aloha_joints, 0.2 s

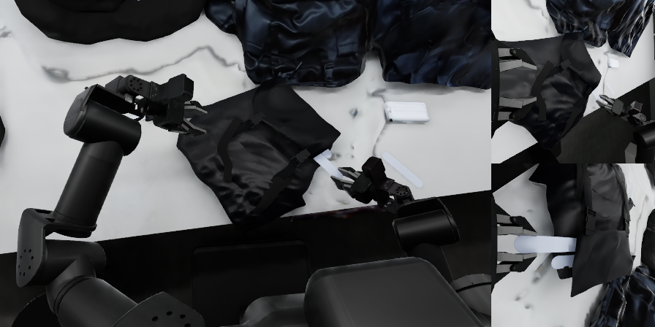R joints 27 -26 -3 -131 6 47 43, 326 -227 72, 49 46 -74, 68 -73 0, 29. L joints -35 48 -30 -96 10 21 -83, 457 192 224, -5 -70 -71, -100 8 0, 46. Camera 168 166 955, 23 -11 -97, -7 -99 10
[-0.617, 0.846, -0.532, -1.668, 0.167, 0.366, -1.455, 0.43, 0.470, -0.453, -0.060, -2.290, 0.109, 0.826, 0.755, 0.27]

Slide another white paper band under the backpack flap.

[-0.617, 0.846, -0.532, -1.668, 0.167, 0.366, -1.455, 0.44, 0.334, -0.444, 0.052, -2.264, 0.141, 0.922, 0.734, 0.21]
